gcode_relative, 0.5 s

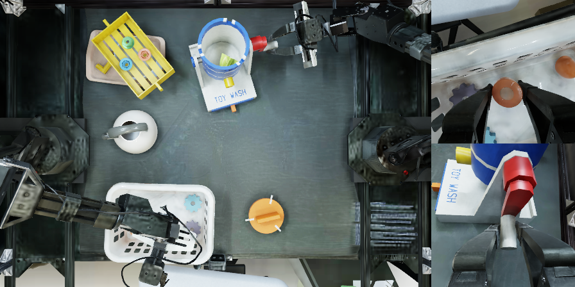R 269 -132 107, -10 86 -50, 95 23 22, 17. L -235 140 54, -39 11 -91, 26 97 1, 31. Camera 8 16 870, 1 -1 -100, 0 -100 1

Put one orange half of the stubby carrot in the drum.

T1 G91 G1 X0.0 Y0.0 Z0.0 A0.0 B0.0 C0.0 S0.0
T2 G91 G1 X76.4 Y-23.7 Z110.0 A-2.9 B-0.2 C18.2 S0.0
